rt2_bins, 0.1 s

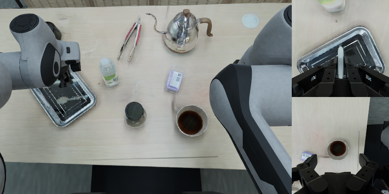R 329 -247 298, -1 -1 -100, -100 1 1, 85. L 478 272 108, 0 -1 -100, -99 -16 0, 11. Camera 120 -10 894, 34 0 -94, -1 -100 0

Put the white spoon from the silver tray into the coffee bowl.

0 128 128 128 128 128 128 0 128 128 127 128 128 128 255
